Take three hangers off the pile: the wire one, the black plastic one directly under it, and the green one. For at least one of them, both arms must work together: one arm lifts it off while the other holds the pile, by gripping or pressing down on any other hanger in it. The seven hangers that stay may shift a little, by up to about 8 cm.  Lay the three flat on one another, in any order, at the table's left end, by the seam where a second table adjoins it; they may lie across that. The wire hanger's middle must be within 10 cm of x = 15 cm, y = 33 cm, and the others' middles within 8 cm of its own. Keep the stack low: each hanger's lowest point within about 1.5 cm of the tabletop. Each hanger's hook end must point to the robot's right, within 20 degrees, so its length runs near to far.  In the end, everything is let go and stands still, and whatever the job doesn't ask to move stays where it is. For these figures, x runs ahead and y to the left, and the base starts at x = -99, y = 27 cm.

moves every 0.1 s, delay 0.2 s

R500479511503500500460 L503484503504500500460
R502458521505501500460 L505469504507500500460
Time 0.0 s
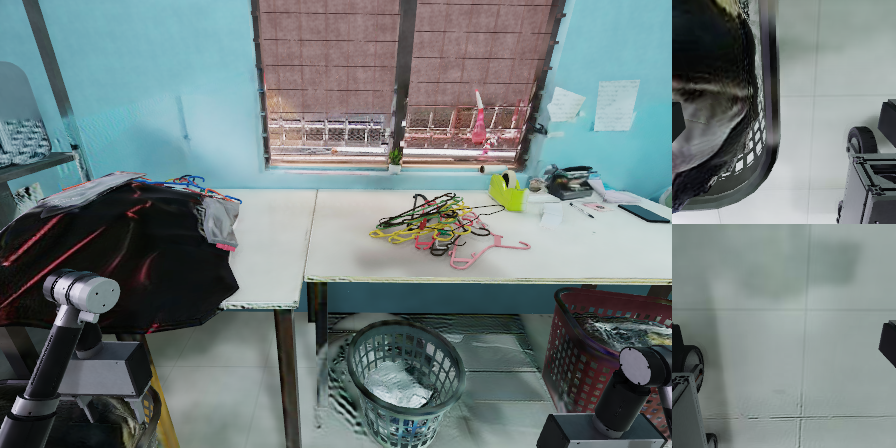C525 R606666331501600501600499501082e617653270 L397650351500600498600500498082e392641295 E500524

R502451525505501500460 L506464506508500500462
R502451525505501500460 L506464506507500500472
R502451524505501501476 L505464505507500500492
R502451523505501501492 L505463505507500500500
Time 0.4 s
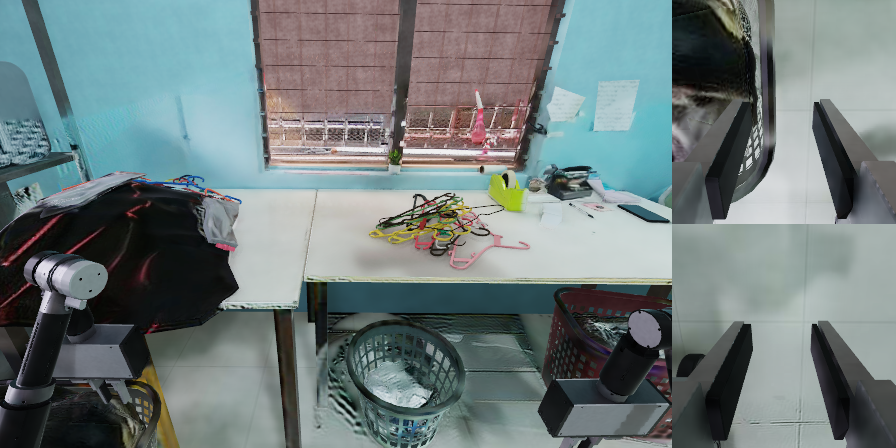C525 R606650339501600507600499501016e617646283 L399637353500600508600500499023e393637300 E500524

R502451522505501500500 L505464505506501500500
R502450521505501500500 L504463505506501500500
R502450520504501500500e507462534 L504463504506500500500
R502451520504501500500e507461531 L504464504505500500500
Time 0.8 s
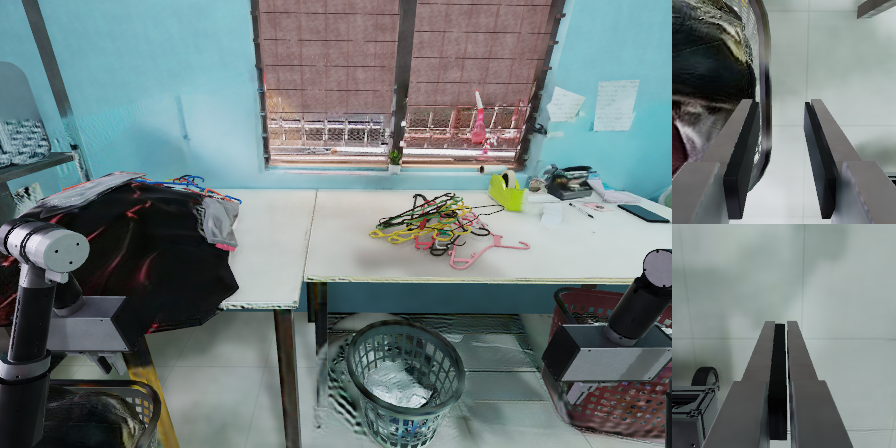C525 R606628348500599514600499500000e618633300 L401621356500598518600500500018e396629308 E500524

R503451519504501500500 L504464504504500500500
R502451517503501501500 L504463505504500500500
R501451517503501501500 L503463509504500500500
R501451516 L502463513504500501500
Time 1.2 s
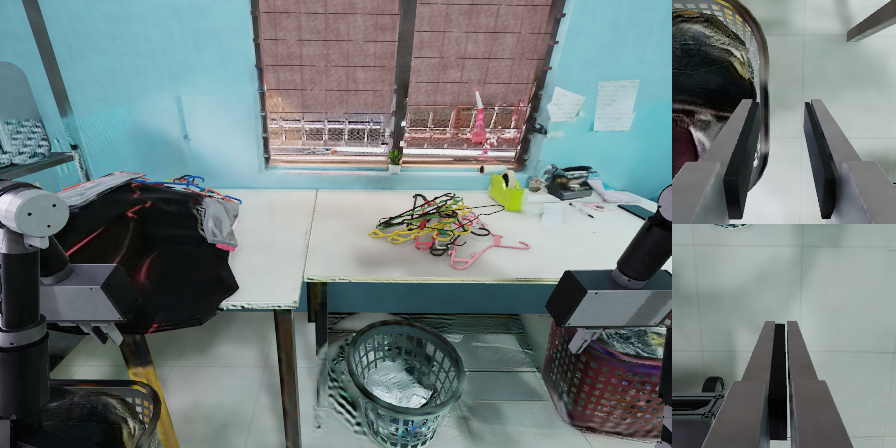C525 R606604357500598520600500500000e617613315 L403603358500596527600500500018e399616317 E500524

R502450515502500500500 L502463515503501501500
R502456514506500500500 L502463517503501500500
R496470507500500502500e443470506 L501478509
R498473506502501502500e470473502 L500478510
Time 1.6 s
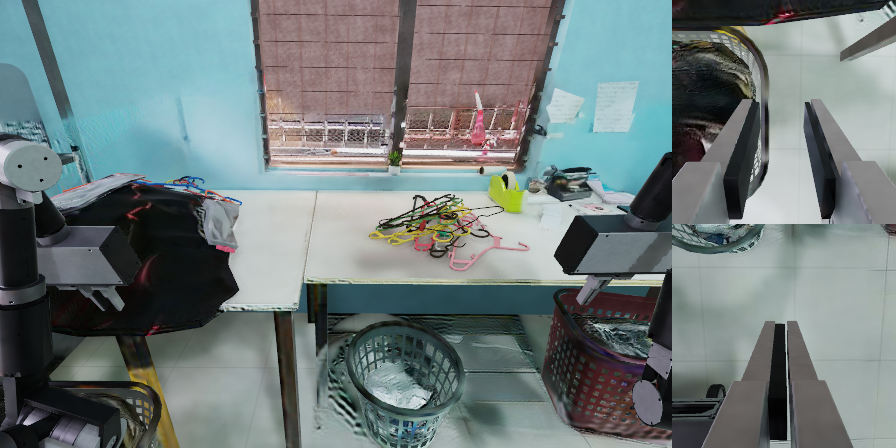C525 R608587363502597525600498500000e611600323 L404591364500595531600500500018e400606322 E500524

R497476506499500501500 L500484507
R502475506502501500500 L500478510501500500500
R501478505500501501500 L500484508
R501489502495501501500 L500494501
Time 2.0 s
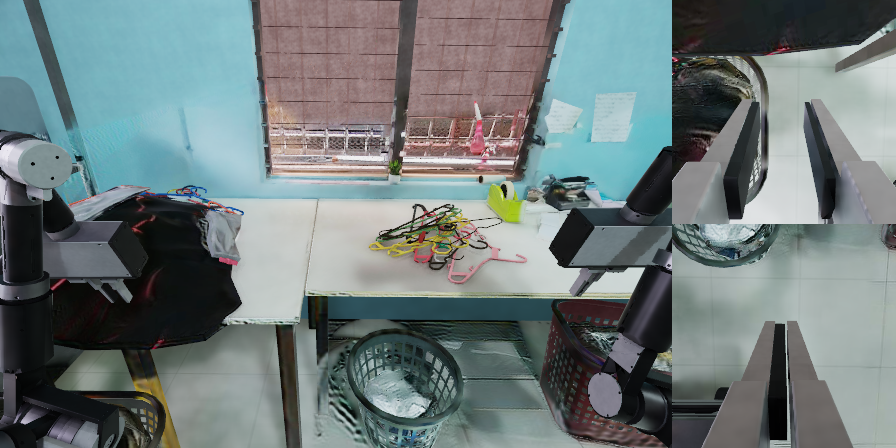C525 R606586366500596528600500502000e598599324 L404592367501594533600499501018e399607320 E500524

R502480505502501500500 L500484509
R502478505499501500500 L500484509
R501475505501501501500 L500478512501500501500
R502478504500501500500 L500484509
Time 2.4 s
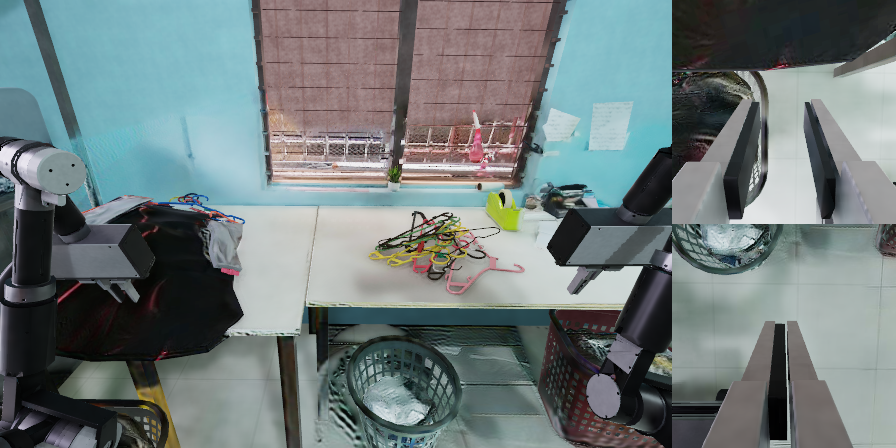C525 R606582367500596527600500500000e597595323 L404590373501594534600499500018e397605322 E500524

R502489502495501500500 L499494501
R502480504501500500500 L500484509
R502478504499500500500 L500485510
R502475504502501501500 L499478513
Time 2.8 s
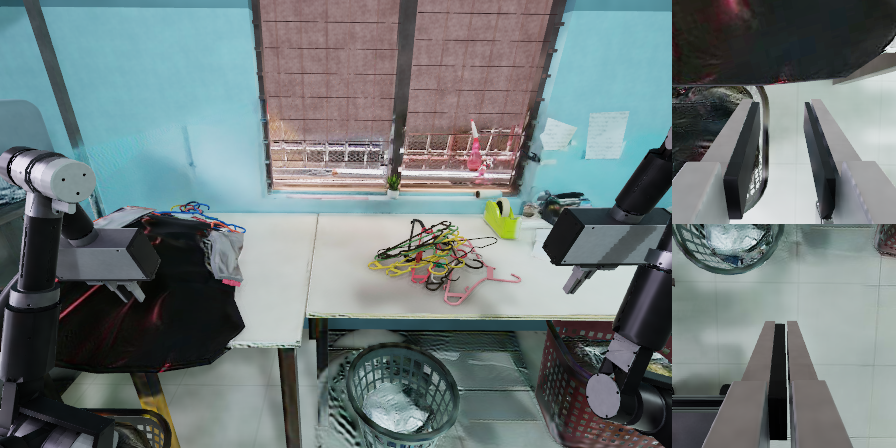C524 R605586370500596527600500501000e596598324 L403596376500594535600499501018e396609321 E500524

R502478504500501501500 L499484509
R501489502495501500500 L500494502e504490494
R501496501496501500500 Le505498495
hold
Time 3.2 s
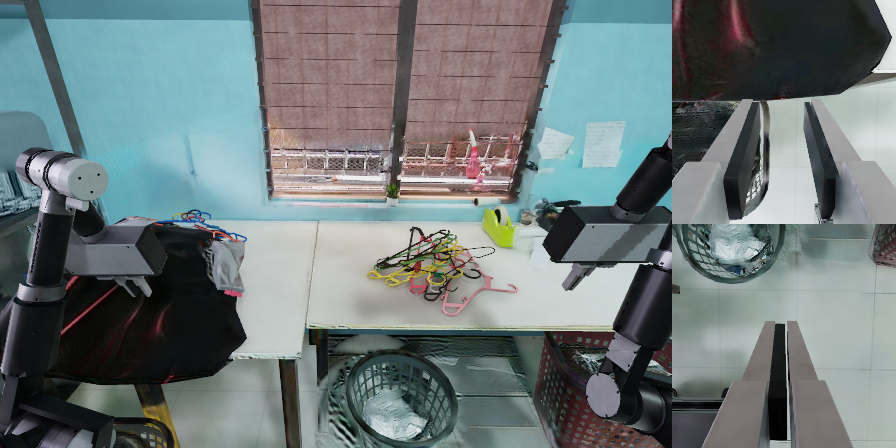C524 R604589370500596528600500501000e595601323 L402601380500593536600500501018e394612319 E500524

R502502500
R502502500
R502501500
hold
hold
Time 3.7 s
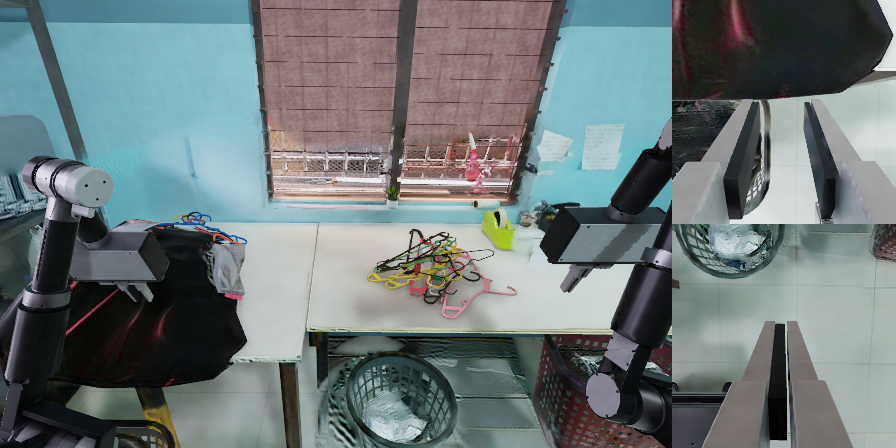C525 R609591373500597526600500502000e600602326 L407604381500594535600500501018e400615320 E500524

hold
B505498497
B509496495
B514494494
B516492493
B517492493
B517492493
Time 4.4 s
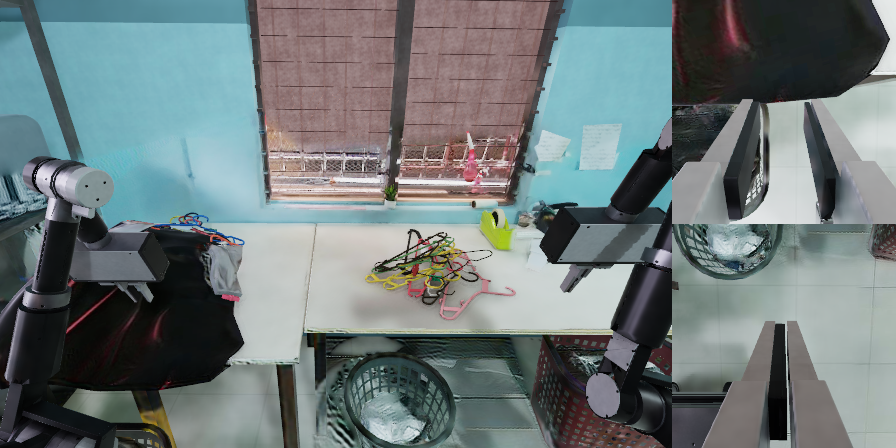C525 R610589370500597526600500501000e601600323 L408603379500594535600500501018e401613318 E500524

B517492493
B517492492
B517491492
B517491492
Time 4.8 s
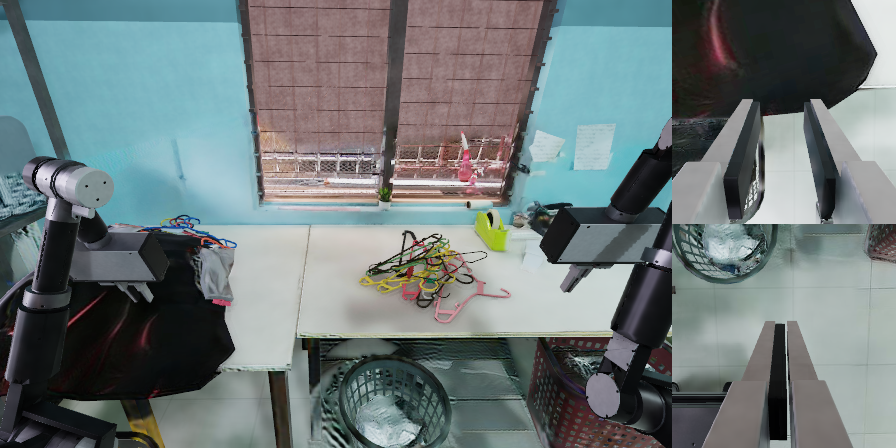C525 R612590370500597526600500501000e603600323 L410603379500594535600500501018e403614317 E500524

B517491492
B517491492
B517492492
B518492492
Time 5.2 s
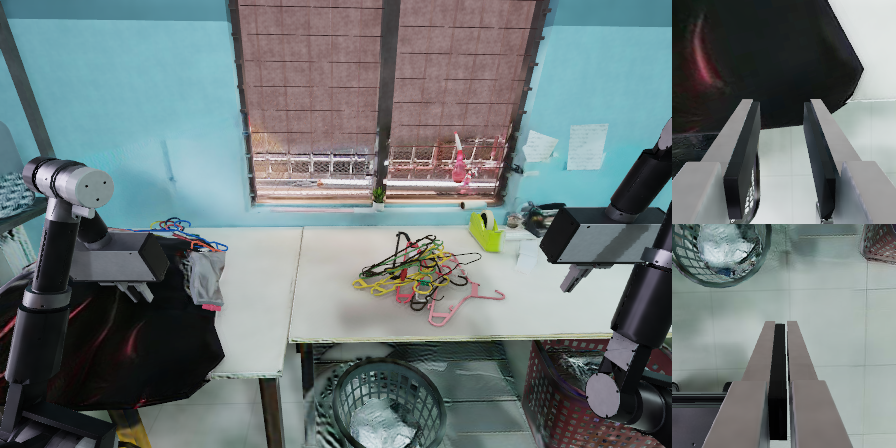C525 R607589371500597526600500500000e598600324 L405602381500594535600500500018e397613320 E500524

B518492493
B518491492
B517491492
B517491493
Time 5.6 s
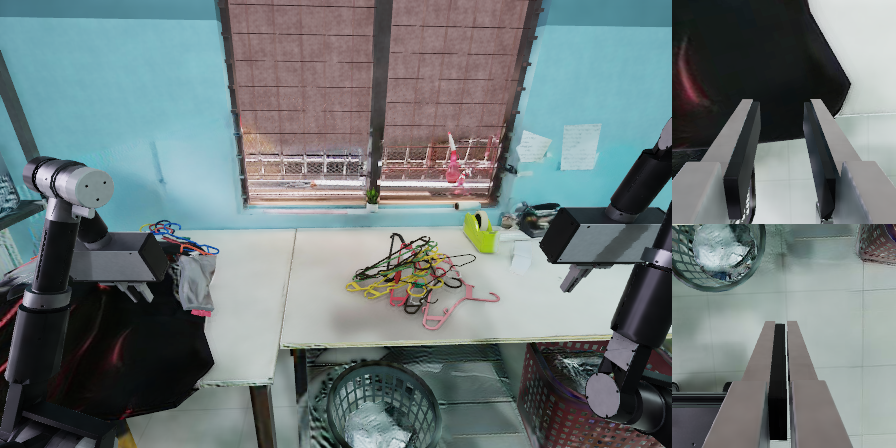C525 R609591374500597526600500501000e600602327 L408605383500594535600500501018e400615321 E500524

B517492493
B517492493
B517492492
B517491492
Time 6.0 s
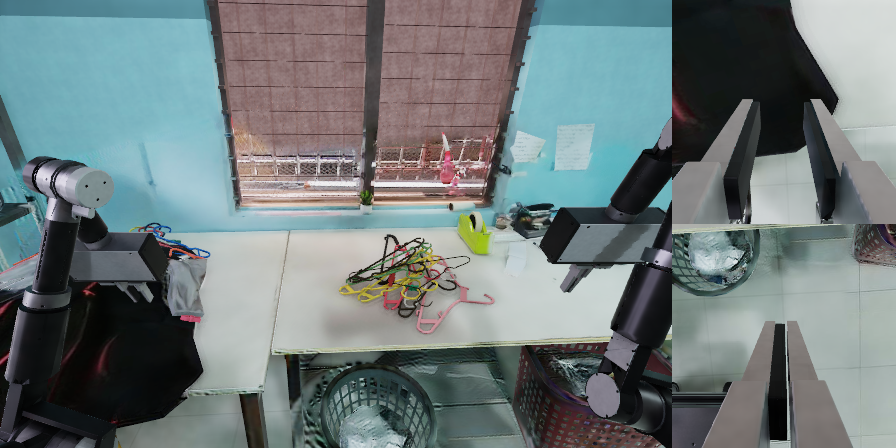C525 R606589372500597526600500501000e597600325 L405602381500594535600500501018e397613320 E500524

B517491492
B517491492
B518491492
B518492492
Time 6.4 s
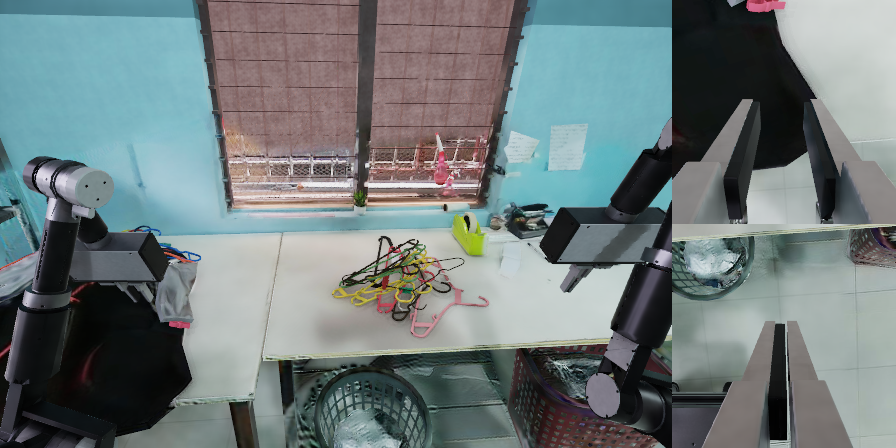C525 R603589367500597526600500500000e594600320 L401603377500594535600500500018e394613316 E500524

B518492492
B517492492
B517492493
B517491493
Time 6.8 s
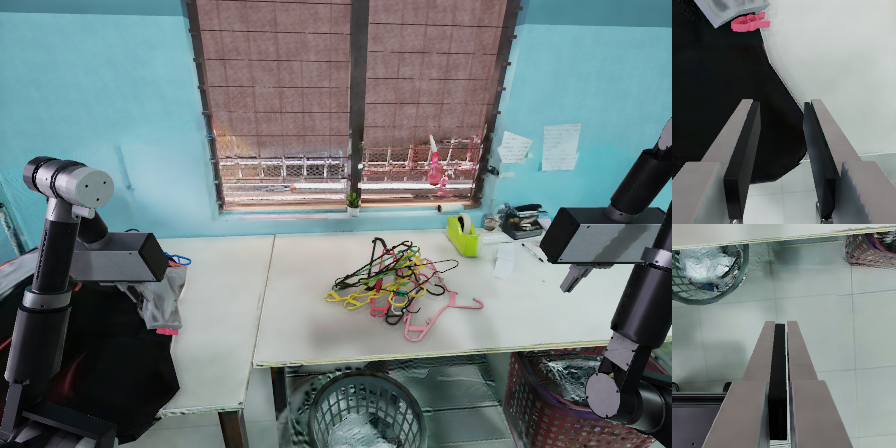C525 R609592368500597526600500500000e599603321 L407605379500594535600500500018e399616318 E500524

B517491492
B517491492
B517491492
B517492492
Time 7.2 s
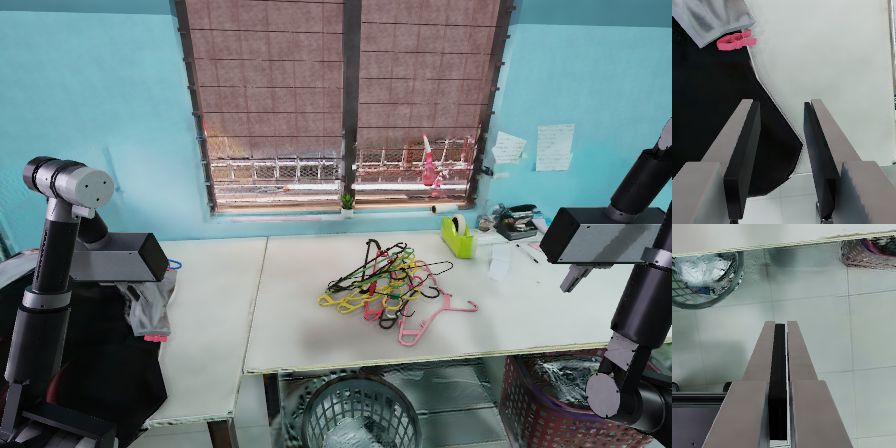C524 R608586373500597526600500501000e599597326 L406600382500594535600500500018e398610321 E500524

B517492492
B517492493
B518492492
B518491492
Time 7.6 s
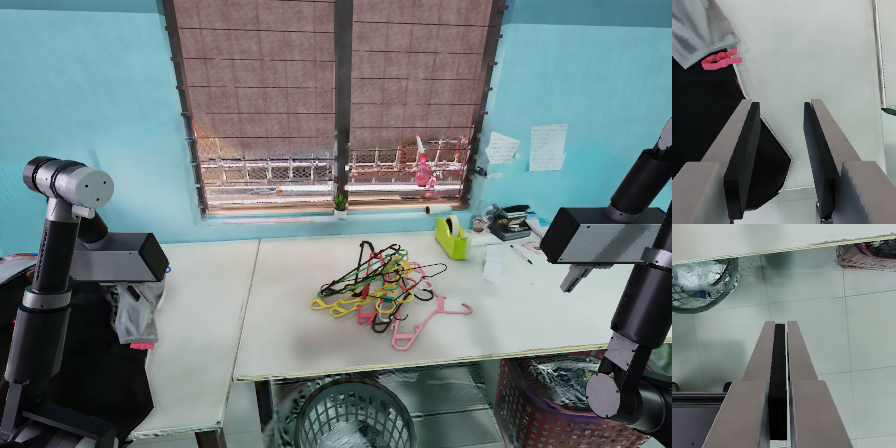C524 R603589377500597526600500501000e595600330 L402603385500594535600500501018e395613324 E500524

B518491492
B517491492
B517492493
B517492493
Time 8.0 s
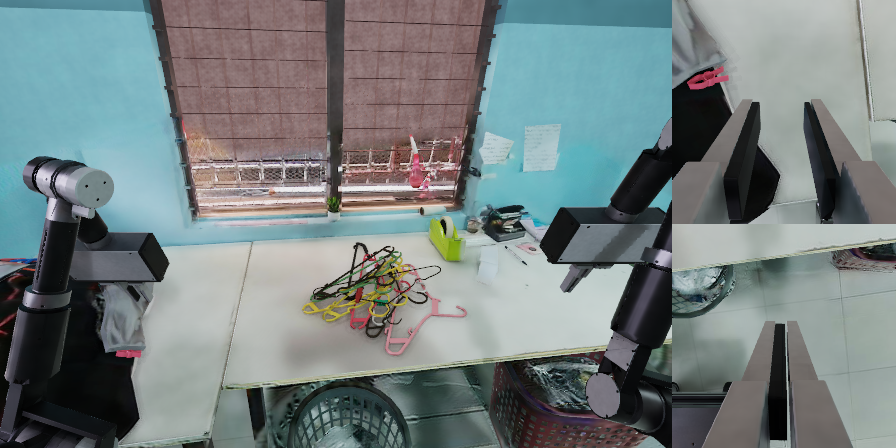C525 R609589373500597526600500501000e600600326 L407603381500594535600500501018e400614320 E500524

B517492492
B518492492
B518491492
B518491492
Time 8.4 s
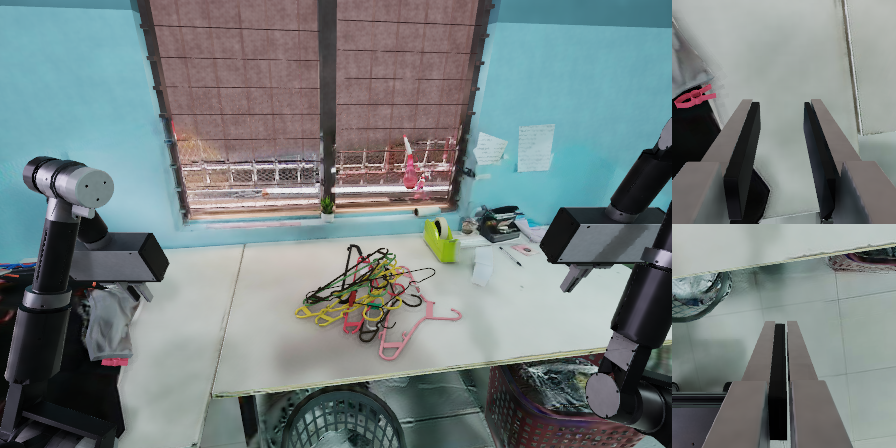C524 R606588373500597526600500501000e597599326 L404602382500594535600500501018e397612320 E500524

B517491492
B517492493
B517492493
B517492492
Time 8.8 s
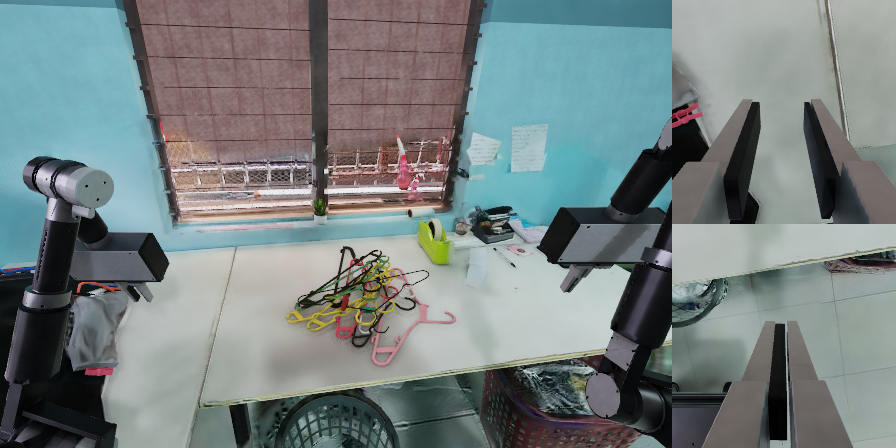C525 R608585374500597526600500502000e599595326 L406598381499594535600500501018e399609319 E500524

B517492492
B518491492
B518491492
B518491492
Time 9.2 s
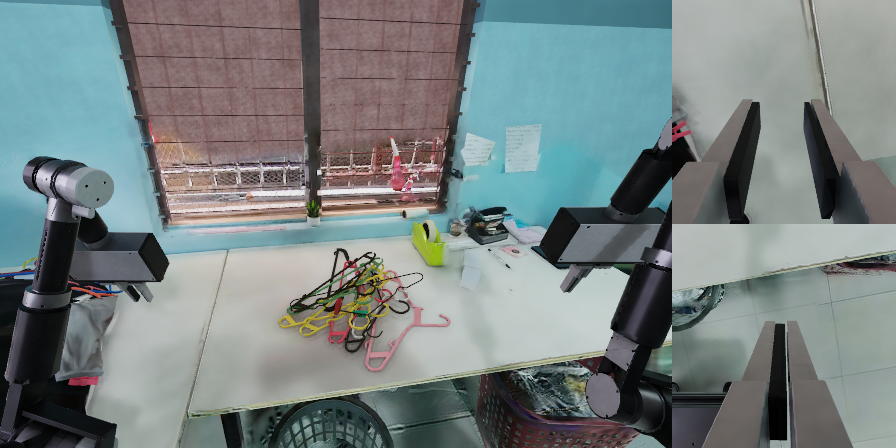C524 R607586371500597526600500500000e598597324 L405600381500594535600500500018e397611320 E500524

B517492492
B517492493
B517492493
B517492492
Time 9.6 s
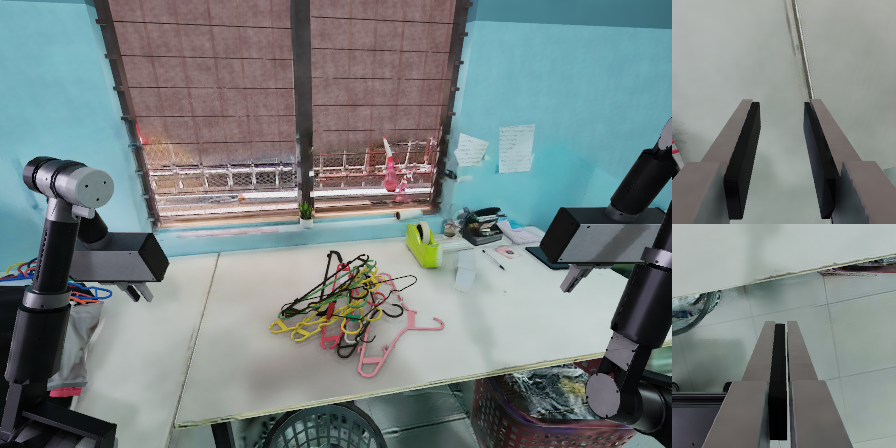C525 R605588372500597526600500500000e596599325 L404602382500594535600500500018e396612320 E500524

B518491492
B518491492
B518491492
B518492493
